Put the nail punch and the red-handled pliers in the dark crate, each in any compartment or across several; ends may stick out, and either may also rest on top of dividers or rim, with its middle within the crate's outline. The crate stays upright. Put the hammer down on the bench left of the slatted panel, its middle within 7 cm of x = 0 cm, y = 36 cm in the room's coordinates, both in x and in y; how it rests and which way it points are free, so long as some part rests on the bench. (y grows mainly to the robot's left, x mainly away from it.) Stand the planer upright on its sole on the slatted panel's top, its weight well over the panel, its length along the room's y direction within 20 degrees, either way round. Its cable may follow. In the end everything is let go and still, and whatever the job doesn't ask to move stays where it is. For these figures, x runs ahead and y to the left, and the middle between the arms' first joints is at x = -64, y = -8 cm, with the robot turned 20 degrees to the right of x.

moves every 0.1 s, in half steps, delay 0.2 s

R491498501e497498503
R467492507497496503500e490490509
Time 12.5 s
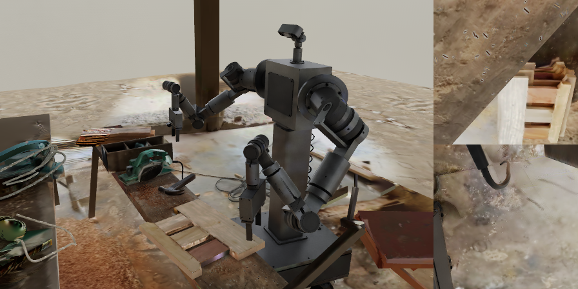C520 R437689796498600498466501594096e469675838 L534691545505600499539499592096e580677541

R439486516492492505500e484482520
R414478526491490507500e477472528
R392470537490488511500e472464535
R379464551486488514500e474458542
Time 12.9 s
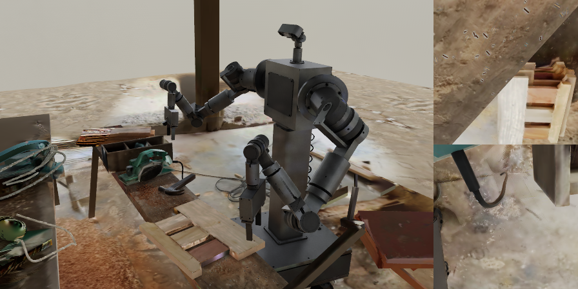C520 R427687798495600494461503592096e466672841 L534691545505600499539499592096e580677541

R371458565487488519500e474454546
R368452579488488521500e476450549
R372450591488490521500e479450550
R382448599489492524500e485452548
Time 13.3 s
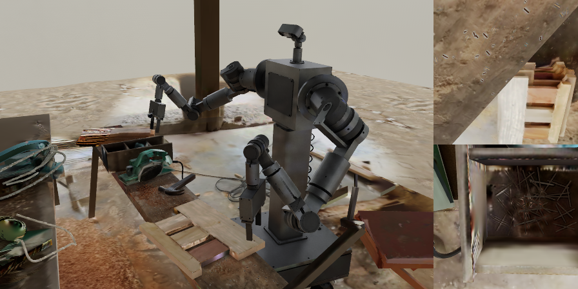C520 R399679810483597483451507587096e461663850 L534691545505600499539499592096e580677541

R398452603492494523500e492458546
R417458597494496521500e494462540
R436466585496498518500e498470533
R454474566498498512500e499476525
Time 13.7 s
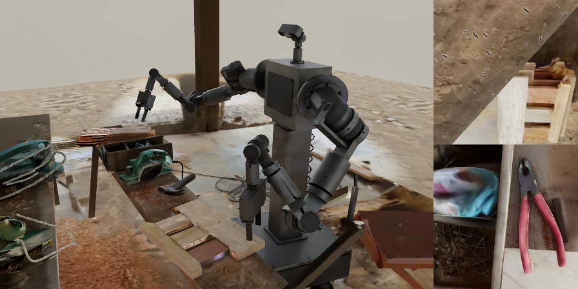C520 R375669831468591475444503583096e458653860 L534691545505600499539499592096e580677541

R475484538499498508500e499486515
R493494514e502498505
hold
hold
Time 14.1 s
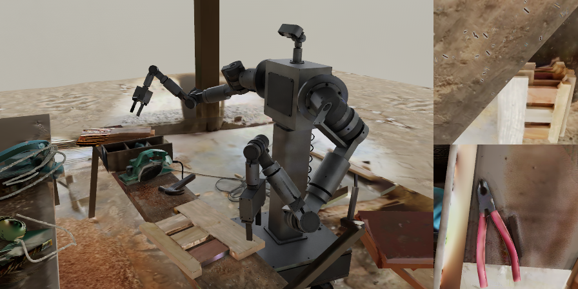C520 R366664843461588473443500582096e458649864 L534691545505600499539499592096e580677541

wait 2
R501508498500498500500e502504501
R505526493497490501500e511512504
R511548487493482502500e523522513
R518566487491478501500e535530520
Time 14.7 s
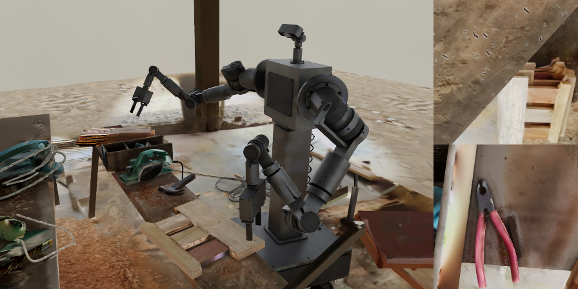C520 R366664843460588472443500582096e458649865 L534691545505600499539499592096e580677541

R524578494489474502500e544532525
R526580503487476506500e551534530
R529576515486480508500e556532533
R530570524486484508500e557524536
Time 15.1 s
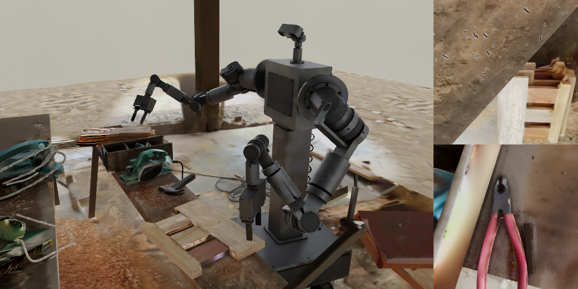C520 R370679841464583458428504569096e467656870 L534691545505600499539499592096e580677541

R527560531488488508500e553518537
R525548537491492507500e546512532
R518534532493496506500e536508524
R511520521e522506515
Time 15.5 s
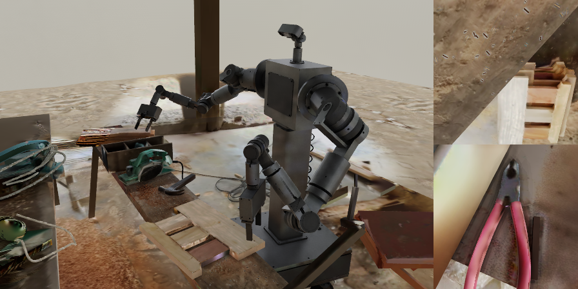C520 R375693846464576445420504559096e477660877 L534691545505600499539499592096e580677541

R505508508e511504506
hold
hold
hold
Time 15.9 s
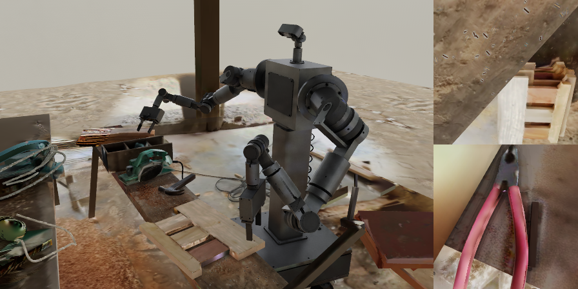C520 R377696850463574444419504558096e482661880 L534691545505600499539499592096e580677541

hold
R496546500499500502500e507514492
R496632500e514536473
R507648498e516538470
R508572496e507518486
R503512499
hold
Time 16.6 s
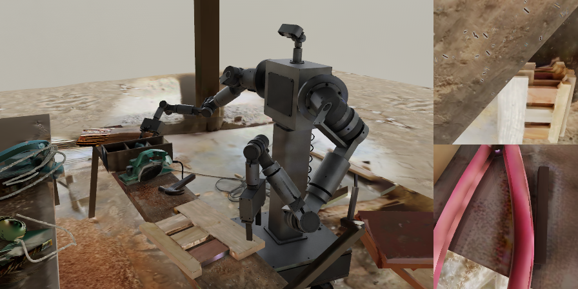C520 R377718850462573443419503558096e484667875 L534691545505600499539499592096e580677541

hold
hold
R498504495500502500460
R493508491500502500460
R490512488501500498460
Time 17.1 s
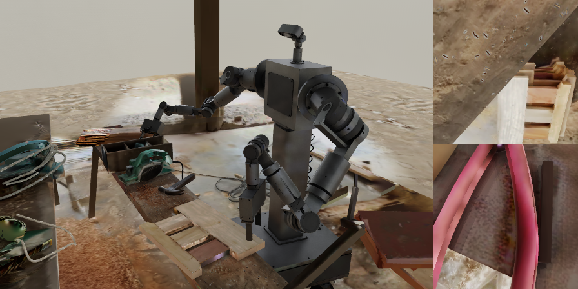C520 R377719850463573443419503558096e484667875 L534691545505600499539499592096e580677541

R488514485500500500465
R488512485499500502484
R492510488500500500495
R491510490
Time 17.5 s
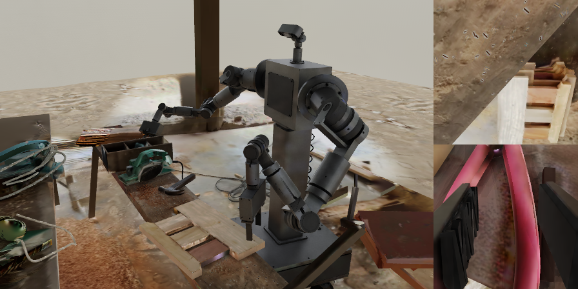C520 R375721848462574444419503559030e482668873 L534691545505600499539499592096e580677541

R493510491
R493510491
R495510492
R495506492
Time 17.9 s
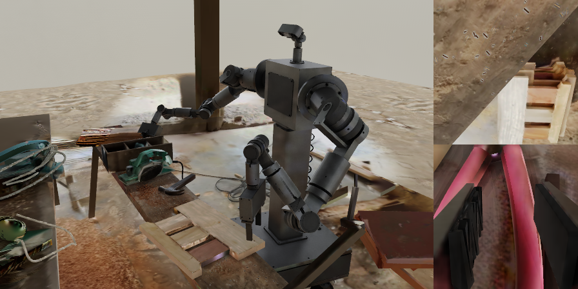C520 R373724845462574444419504559026e480668870 L534691545505600499539499592096e580677541

R494506493
R496506494500502500500
R499506497
R500508500
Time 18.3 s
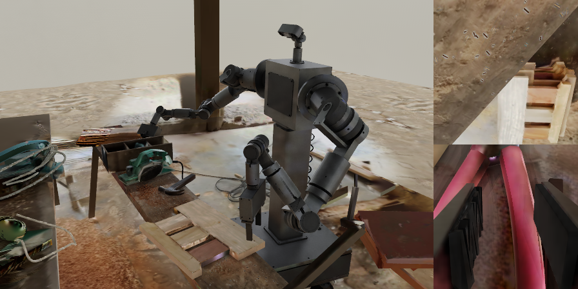C520 R372725844462574444419504559026e479668869 L534691545505600499539499592096e580677541

R500508500
R501506498
R501506498
R500506500
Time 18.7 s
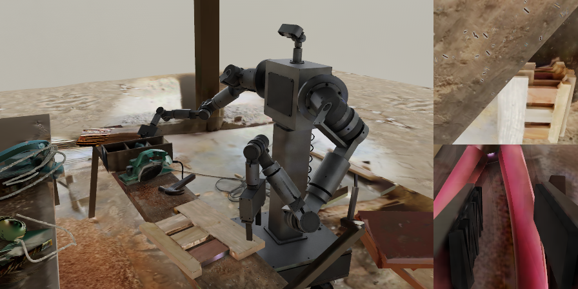C520 R372727843461574444420504560026e479669868 L534691545505600499539499592096e580677541

R500504500
R500504500
R500506500
R501504498
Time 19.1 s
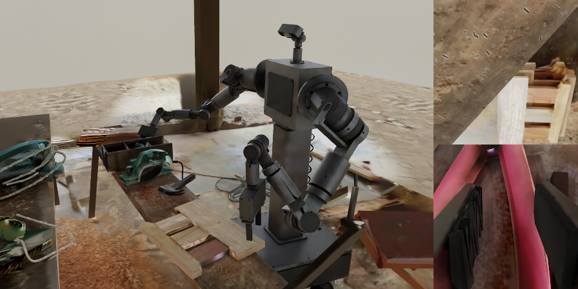C520 R372728843461574444420504560026e479669868 L534691545505600499539499592096e580677541

R501504498
R500506500
R500506500
R498504499
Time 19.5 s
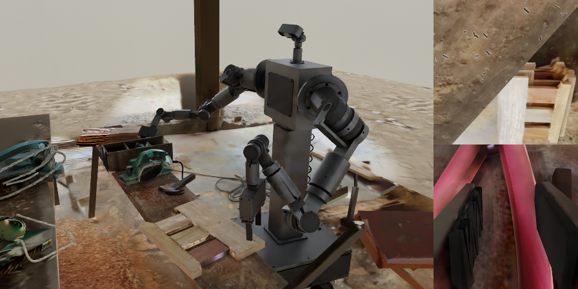C520 R372729843461574444420504560026e479669868 L534691545505600499539499592096e580677541

R498504499
R500504500
hold
hold
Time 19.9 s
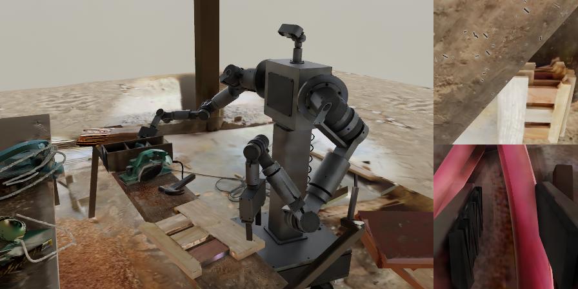C520 R371730843461574444420504560026e479669867 L534691545505600499539499592096e580677541

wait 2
R500500500500500500474
R500500500500500500474
R500500500500500500485
R500500500500500500484
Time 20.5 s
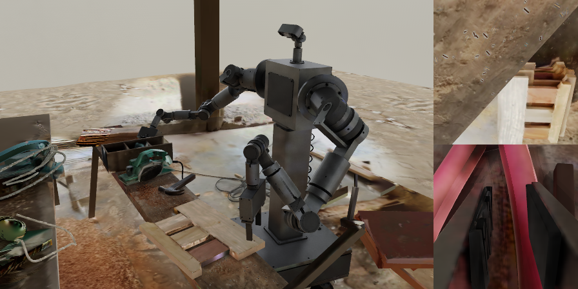C520 R371730843461574444420504560016e479669867 L534691545505600499539499592096e580677541

R500500500500500500484
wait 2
R499490502
R498480506
R495464509
R495450509
R495434507
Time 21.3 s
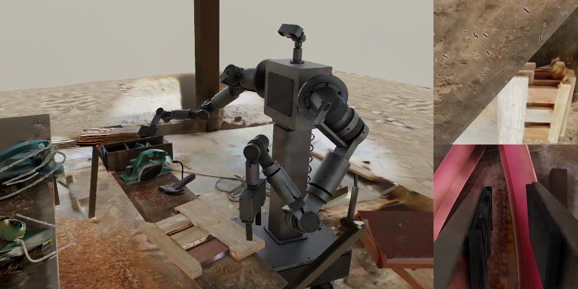C520 R371728844462574444420504560017e479669868 L534691545505600499539499592096e580677541

R497424503
R497416501
R500410500
R500408500
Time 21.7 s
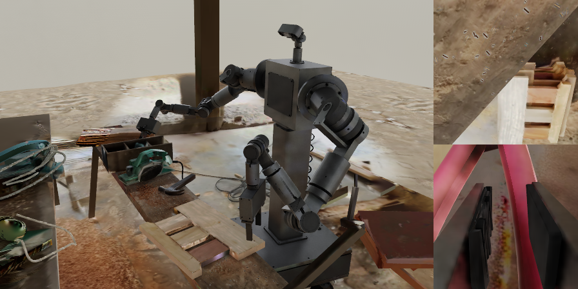C520 R371712845462574444420504560017e478665871 L534691545505600499539499592096e580677541

R500408500
R498408499
R499408497
R498448499
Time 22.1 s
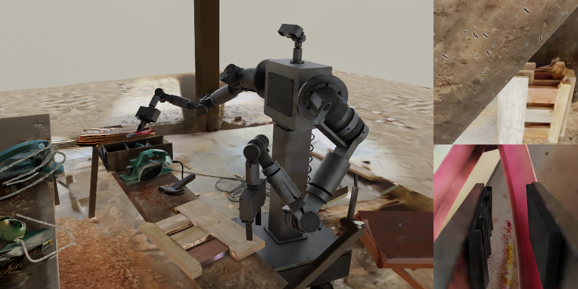C520 R371692844462574444420504560017e476661874 L534691545505600499539499592096e580677541

R497488501
hold
hold
R500506489501502498490e500506494
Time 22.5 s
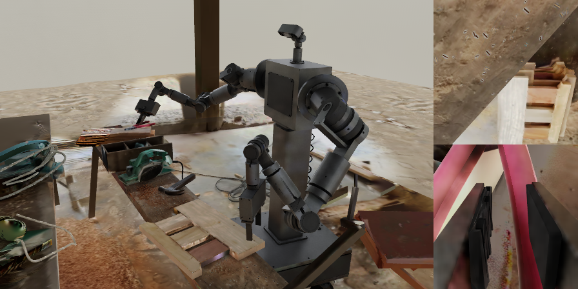C520 R371683844462574444420503560017e473659874 L534691545505600499539499592096e580677541

R499520463503508497490e503522480
R499536434506514496490e511542464
R504544410504520495490e517554449
R507540394503522499490e524562441
R513530390499522502490e529562438
